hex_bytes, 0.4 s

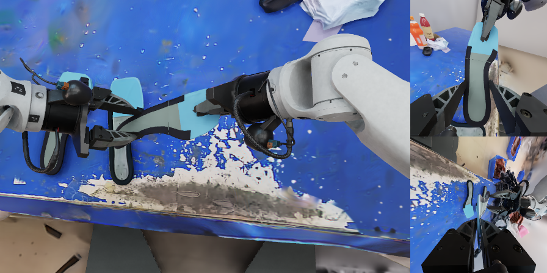R -12 677 266, -73 67 11, -68 -72 -16, 4. L -122 724 262, 86 51 4, 14 -17 -97, 49. Camera 927, 0 95 31, 100 0 0

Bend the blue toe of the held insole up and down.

7FB80580269D7DB833FFF7F27FC8107B194C814ECC
